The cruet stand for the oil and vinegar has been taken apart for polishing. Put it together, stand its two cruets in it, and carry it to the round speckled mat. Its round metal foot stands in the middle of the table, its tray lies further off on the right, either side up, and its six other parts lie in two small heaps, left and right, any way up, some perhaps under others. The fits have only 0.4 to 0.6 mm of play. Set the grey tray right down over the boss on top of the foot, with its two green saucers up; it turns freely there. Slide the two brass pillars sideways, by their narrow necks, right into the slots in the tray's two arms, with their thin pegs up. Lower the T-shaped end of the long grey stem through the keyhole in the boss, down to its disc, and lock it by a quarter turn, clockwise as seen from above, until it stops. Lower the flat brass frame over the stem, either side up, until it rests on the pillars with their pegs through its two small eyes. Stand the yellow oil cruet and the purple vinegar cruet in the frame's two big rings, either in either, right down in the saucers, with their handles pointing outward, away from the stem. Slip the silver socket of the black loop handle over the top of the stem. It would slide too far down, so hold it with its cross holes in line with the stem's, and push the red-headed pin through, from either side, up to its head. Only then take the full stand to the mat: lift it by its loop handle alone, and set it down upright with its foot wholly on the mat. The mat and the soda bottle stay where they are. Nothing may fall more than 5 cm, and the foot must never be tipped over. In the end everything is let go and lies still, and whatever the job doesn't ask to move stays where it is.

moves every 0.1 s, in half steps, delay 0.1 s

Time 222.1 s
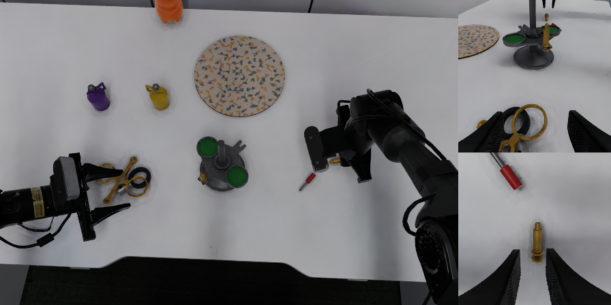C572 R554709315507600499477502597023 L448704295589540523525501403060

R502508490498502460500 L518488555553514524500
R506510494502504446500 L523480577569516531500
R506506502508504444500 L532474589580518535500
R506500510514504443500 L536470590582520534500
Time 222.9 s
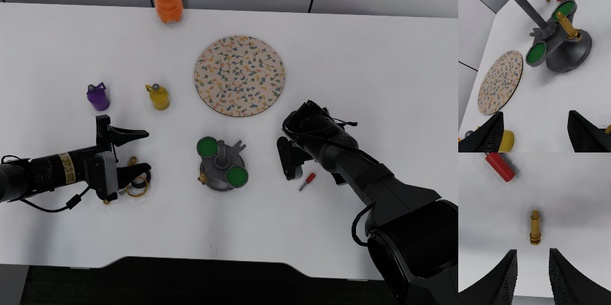C572 R553708316549587507480503598027 L459699316582546535493568427060

R504504502502500494500 L577480569576522535500
R504506500 L579490559570520533500
R504506500 L568502543553516528500
R504506500 L558506533541512522500
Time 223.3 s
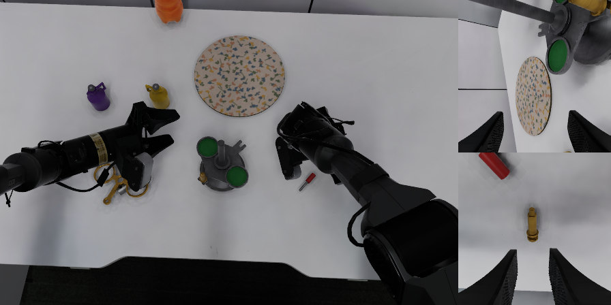C572 R554708317551586509480502598027 L472695326579545542470588464060

R502506500 L533504523525506513500
R502506498 L515502517512502505500
R500504498 L505498512
L503498512
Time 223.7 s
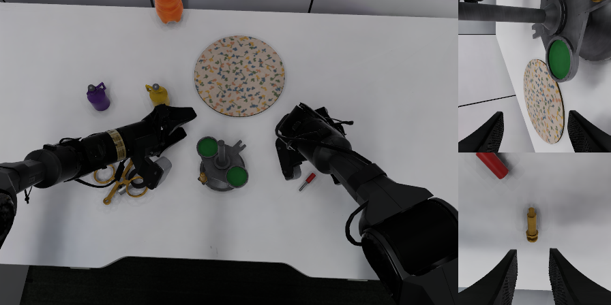C572 R554708317552585509480502598027 L478696328578545543461589477060

L502496510
L502496510
L502496508
L502498504
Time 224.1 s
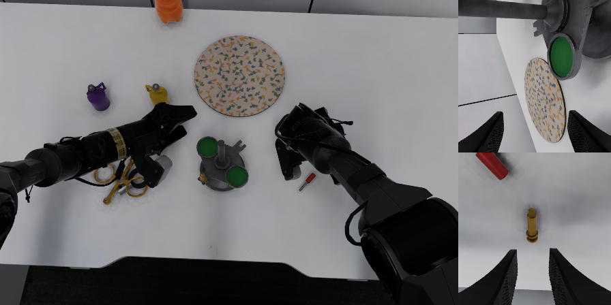C572 R554708317552585509480502598027 L478696329578544544462590478060

L500500502
hold
hold
R506524500
R510548502
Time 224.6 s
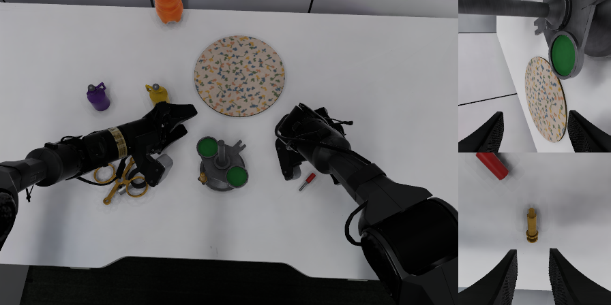C572 R554709317552585509480503598027 L478696330578544544462590478060

R510558504
R508556506500500504500
R508542506
R508530506
